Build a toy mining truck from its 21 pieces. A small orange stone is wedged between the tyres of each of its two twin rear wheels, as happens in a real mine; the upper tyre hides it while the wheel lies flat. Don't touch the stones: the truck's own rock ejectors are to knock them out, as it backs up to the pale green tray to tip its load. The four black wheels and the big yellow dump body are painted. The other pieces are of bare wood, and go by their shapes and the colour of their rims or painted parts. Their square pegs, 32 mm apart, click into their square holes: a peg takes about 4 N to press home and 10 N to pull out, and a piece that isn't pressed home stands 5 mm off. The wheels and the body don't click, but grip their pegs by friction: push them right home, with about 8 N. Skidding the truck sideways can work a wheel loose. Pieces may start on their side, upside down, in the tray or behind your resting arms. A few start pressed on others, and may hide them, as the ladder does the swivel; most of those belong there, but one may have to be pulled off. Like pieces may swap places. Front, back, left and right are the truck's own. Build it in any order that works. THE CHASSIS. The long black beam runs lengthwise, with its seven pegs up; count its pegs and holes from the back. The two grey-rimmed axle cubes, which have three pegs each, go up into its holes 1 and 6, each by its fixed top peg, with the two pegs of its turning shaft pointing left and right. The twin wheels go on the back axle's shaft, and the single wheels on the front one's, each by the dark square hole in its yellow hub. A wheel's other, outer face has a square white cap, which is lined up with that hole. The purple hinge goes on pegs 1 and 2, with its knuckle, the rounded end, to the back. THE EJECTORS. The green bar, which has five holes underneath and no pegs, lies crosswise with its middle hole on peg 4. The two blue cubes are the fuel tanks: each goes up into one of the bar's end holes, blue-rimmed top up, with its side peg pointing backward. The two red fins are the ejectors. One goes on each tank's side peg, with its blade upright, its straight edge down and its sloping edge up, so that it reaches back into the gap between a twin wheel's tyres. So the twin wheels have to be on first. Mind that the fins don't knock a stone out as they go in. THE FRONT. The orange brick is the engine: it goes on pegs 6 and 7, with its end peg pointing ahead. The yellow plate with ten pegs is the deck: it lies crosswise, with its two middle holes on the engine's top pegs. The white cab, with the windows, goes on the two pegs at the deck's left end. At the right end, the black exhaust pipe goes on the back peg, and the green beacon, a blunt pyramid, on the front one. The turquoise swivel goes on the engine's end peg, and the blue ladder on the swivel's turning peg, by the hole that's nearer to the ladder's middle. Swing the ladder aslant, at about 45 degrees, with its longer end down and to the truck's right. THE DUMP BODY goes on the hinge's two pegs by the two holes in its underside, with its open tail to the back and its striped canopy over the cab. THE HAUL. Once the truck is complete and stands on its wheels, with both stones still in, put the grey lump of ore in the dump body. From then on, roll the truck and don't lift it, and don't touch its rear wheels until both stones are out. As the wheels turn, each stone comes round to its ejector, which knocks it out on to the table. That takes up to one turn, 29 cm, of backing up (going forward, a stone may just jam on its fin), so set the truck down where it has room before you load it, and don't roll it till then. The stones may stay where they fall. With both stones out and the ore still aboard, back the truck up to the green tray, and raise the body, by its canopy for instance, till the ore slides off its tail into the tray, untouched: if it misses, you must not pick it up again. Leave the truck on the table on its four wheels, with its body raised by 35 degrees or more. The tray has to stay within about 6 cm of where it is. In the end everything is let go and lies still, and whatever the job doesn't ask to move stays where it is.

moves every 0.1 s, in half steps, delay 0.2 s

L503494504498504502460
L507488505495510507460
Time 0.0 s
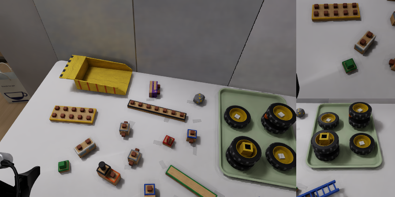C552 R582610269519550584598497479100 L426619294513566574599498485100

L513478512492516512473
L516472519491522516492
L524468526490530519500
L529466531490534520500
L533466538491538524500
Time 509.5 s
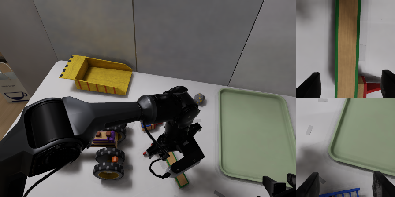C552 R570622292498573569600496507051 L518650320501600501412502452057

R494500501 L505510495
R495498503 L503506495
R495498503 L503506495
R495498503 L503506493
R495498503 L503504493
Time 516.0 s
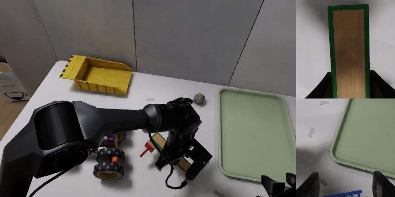C552 R570622292497572570600496508051 L520657319503600504429504429031

L499466533509448492490
L499466533509448492490
L499466533508448490490
L496468531506448491490
L494468532506446491490
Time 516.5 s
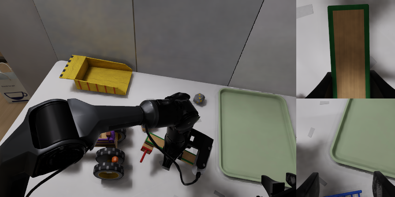C552 R570622292497572570600496508051 L519654323503600508461509408031

L494468532506446491490
L494468532508446490490
L494468530508448490490
L492470530508448490490
L490470531506448489490
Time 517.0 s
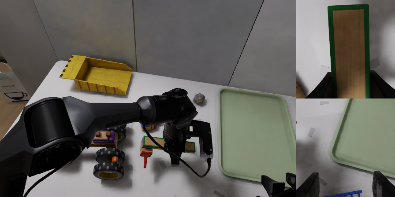C552 R570622292497572570600496508051 L518651326503599511492512401031

L490472529506448489490
L488474529506448491490
L487478527506448491490
L485480526506448491490
L485480526506446491490
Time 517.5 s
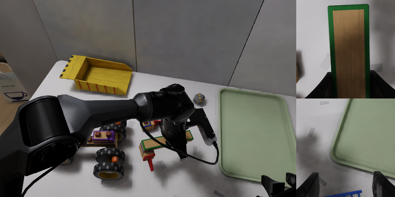C552 R570622292497572570600496508051 L516649329502599515530514406031

L485480526506446491490
L485480528506448491490
L483480526506448491490
L481482526506448491490
L479484525506448491490
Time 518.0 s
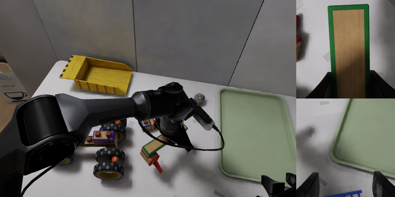C552 R570622292497572570600496508051 L514648331500598518561514422031

L478484523506448491490
L480486523506448491490
L481486525508448488490
L481486525508448488490
L481486525508448488490
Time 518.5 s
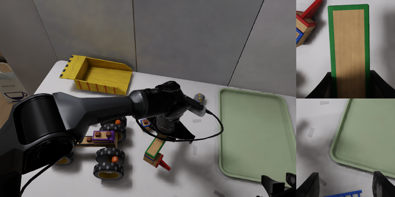C552 R570622292497572570600496508051 L511648333498598519585512448031

L480486523508448490490
L480488523508448490490
L478490521508448490490
L476490521508448490490
L476492521508450490490
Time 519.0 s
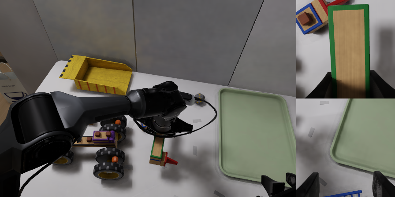C552 R570622292497572570600496508051 L508649335495598521598509481031

L477492519508452490490
L479494519509458492490
L481496516507462494490
L483502518507472494490
L485508517505482497490
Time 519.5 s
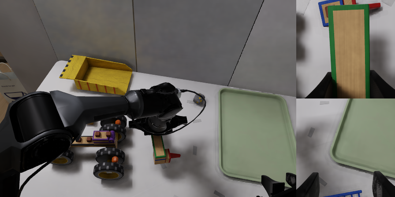C552 R570622292497572570600496508051 L505651336491597522599506513031

L487512517506488499490
L489510517504492499490
L491510514504494499490
L491512514
L492512512
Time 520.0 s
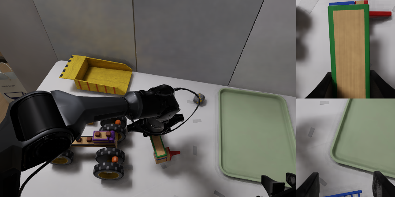C552 R570622292497572570600496508051 L503653337491597522597504523031

L493512514
L493506514
L492502512
L494498511
L494498511
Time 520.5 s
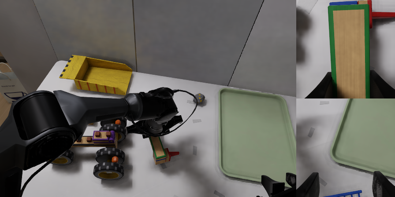C552 R570622292497572570600496508051 L503656337491597522597504524031

L494498511
L494498511
L494498511
L494496511
L496498509
L497498505
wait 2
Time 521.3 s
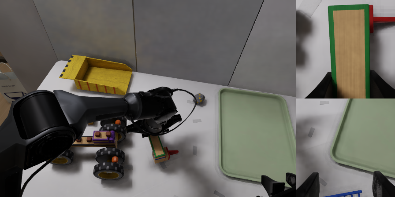C552 R570622292497572570600496508051 L502656339490597523597504525031

L495506505
L494512509
L494514509500498498490
L496516509
L495516507
L497512505
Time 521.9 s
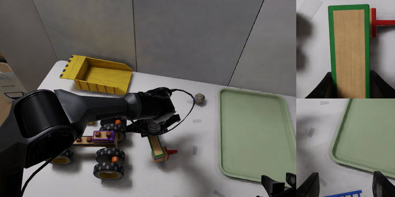C552 R570622292497572570600496508051 L501657340491597523597503525031

L498512502
L500512502
L500510502
L498506500
L498502500
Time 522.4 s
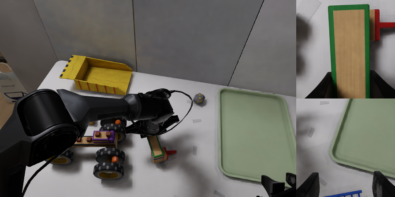C552 R570622292497572570600496508051 L501660340491597523597503525031

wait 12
L500502500
L500504500
L500506502
L500508502
L500510500
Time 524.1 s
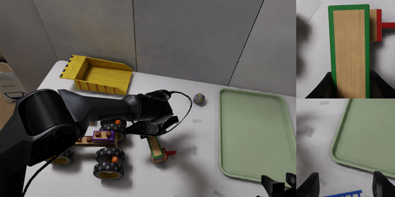C552 R570622292497572570600496508051 L501661340491597523597503526031

L500512498
L500510498
L500506500
L500504500
L500504500
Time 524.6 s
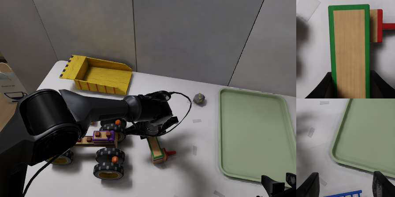C552 R570622292497572570600496508051 L501662340491597523597502526031

L500504500
L500504500
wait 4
L500506498
L499508496
L497512496498498502490
L497514495
L496516493
L494518493
L494520491496500503490
L494522491
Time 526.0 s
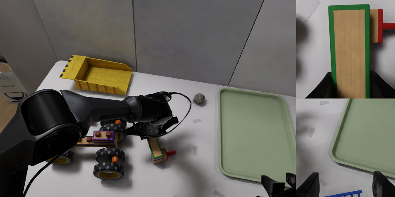C552 R570622292497572570600496508051 L501662341491597524596502526031

L492524489495500503490
L492526489493500504490
L491526488493500504490
L489526486493498504490
L489526488493498506490
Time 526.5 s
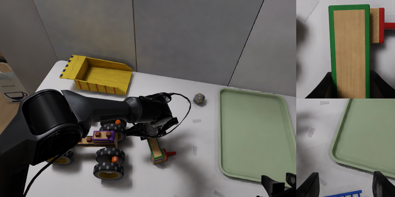C552 R570622292497572570600496508051 L501663341492597524596502526031

L489526488495500505490
L489526488495500505490
L489526488493500506490
L491526486493500504490
L491526486493500504490
L489526488493498506490
L489526488495500505490
L489526488495500505490
L489526488493500506490
L491526486493500504490
L491526486493500504490
L489526488493498506490
L489526488495498505490
L489526488495500505490
L489526488493500506490
L491526486493500504490
L492516489495500503490
L494508493496500503490
L495500497498500502490
L498492498500500500490
L498494498
L500494498
L500494498
L498494498
L500494498
L500494498
L500494498
L500494498
L500494498
L500494498
L500494498
L500494498
L500494498
L500496498
L500496498
L500496498
L500496498
L500484498
L498472498500500500490
L506454482500496500490
L515442464498492500490
L529452443500486500490
L540468428500484498490
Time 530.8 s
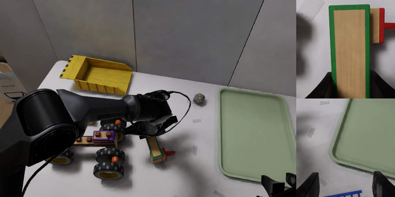C552 R570622292497572570600496508051 L500660340491597523596503527031

L535484433500484498490
L528502447500486498490
L522514461500488498490
L518522470502490498490
L512520479500494500490
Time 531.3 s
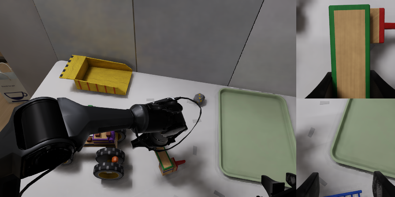C552 R570622292497572570600496508051 L506655328489597522594503535031

L507526486
L505528493
L503528495
L504528497
L504524497
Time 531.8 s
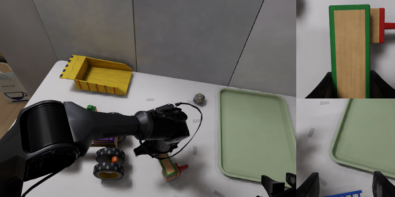C552 R570622292497572570600496508051 L507659325488597521592503538031

L504524497
L504524497
L504522499
L504516499
L502510498
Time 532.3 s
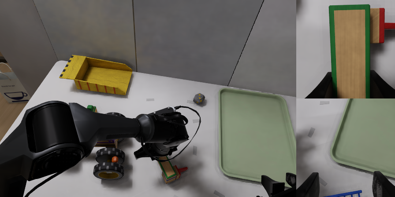C552 R570622292497572570600496508051 L507662324488597521592503539031

L502508498
L502508498
L502506500
L502506500
L502506500
L504506499
L504506497
L502506498
L504504499
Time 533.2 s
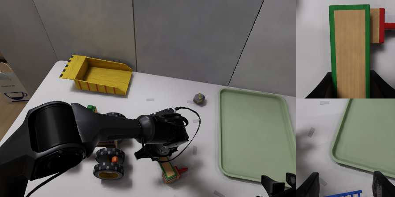C552 R570622292497572570600496508051 L508663324489597521592502539031

L502506500
L502504500
L502504500
L500504500
L500502498
L500502498500500500521
L500502498500500500521
L500502500500500500517
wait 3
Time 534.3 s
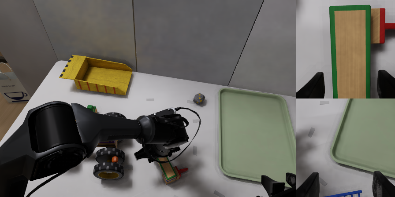C552 R570622292497572570600496508051 L508663324489597521592502538050

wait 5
L498488498
L498474498
L498450498498500500500
L497426496
L500422492485500495500
L501430485476498491500
L502446481471498490500
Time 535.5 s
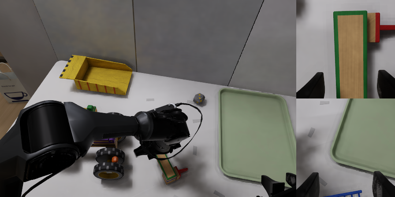C552 R570622292497572570600496508051 L508657324489597521592503538050

L504456481471500488500
L506468482477502488507
L509476484480502490507
L508488488486502491500
L509498492490502492500
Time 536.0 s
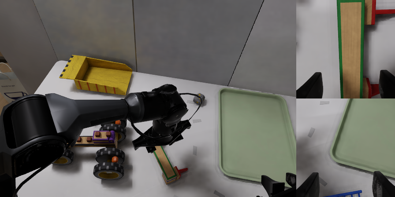C552 R570622292497572570600496508051 L508648322495600504592503539055

L507502496494502493500
L505500497
hold
hold
hold
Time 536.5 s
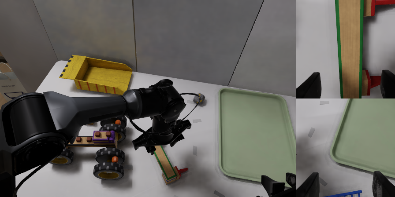C552 R570622292497572570600496508051 L509648321498600499593502538057

hold
hold
hold
hold
L500512500
L500528502
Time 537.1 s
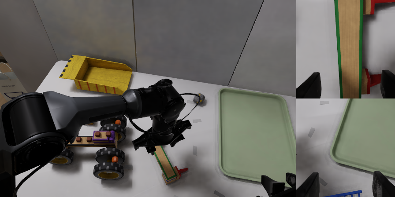C552 R570622292497572570600496508051 L509648321499600498593502538057

L500544502
L502554502
L502556500
L500556500
L500548500
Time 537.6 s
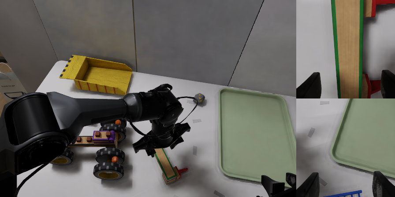C552 R570622292497572570600496508051 L509653321500600499593500538057

L500542500
L500534500
L498528500
L498522498
L498516498
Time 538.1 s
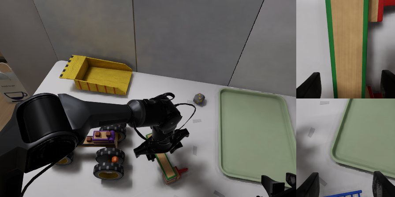C552 R570622292497572570600496508051 L510660321500600499593500538057

L498514498498500502460
L498512498498500502460
L498512498498500502460
L498512498498500502470
L496512499498500502470
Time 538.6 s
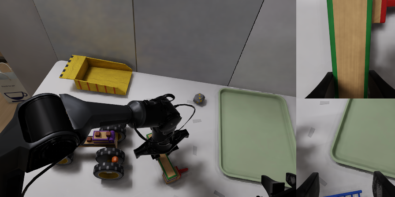C552 R570622292497572570600496508051 L510661321501600499593500538031

L498510498498500502470
L495502497
L493494497497500505490
L493478497
L495462497
L498454498
L502448500
L504458501
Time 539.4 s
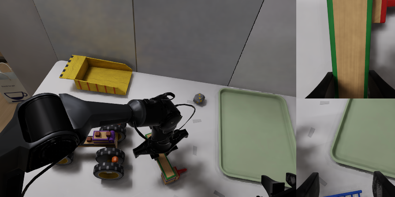C552 R570622292497572570600496508051 L509660321499600498593502538031

L504470501
L504480501
L504482501
L504482501
L504482501
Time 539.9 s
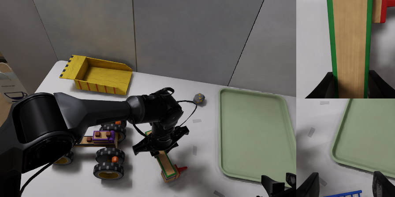C552 R570622292497572570600496508051 L509656321498600497593503538031

L502486502
L502488502
L502488502
L502488502
L502488502
L502488502
L502490502
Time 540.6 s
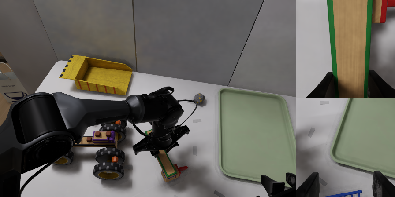C552 R570622292497572570600496508051 L509655321498600497593503538031

L502494500
hold
hold
hold
L492488502
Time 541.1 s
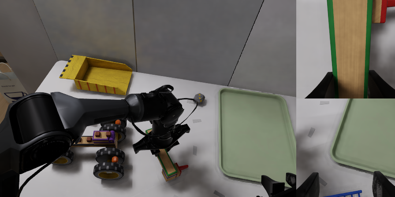C552 R570622292497572570600496508051 L509654321499600498593502538031

L484476503502502498490
L465458509503504495490
L450448515503506495490
L429438523505510493490
L416430530509512492490
L407428534512514491490
